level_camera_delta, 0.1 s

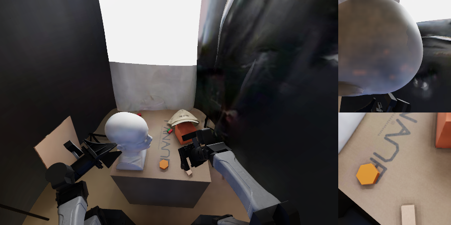R 115 684 312, -43 84 34, 83 22 51, 73. L -195 521 295, 64 -9 76, -1 -99 -11, 73. Camera 785, 2 71 70, 100 -3 0

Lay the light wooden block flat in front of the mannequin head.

R519510483508497486501 L500500500499500499499
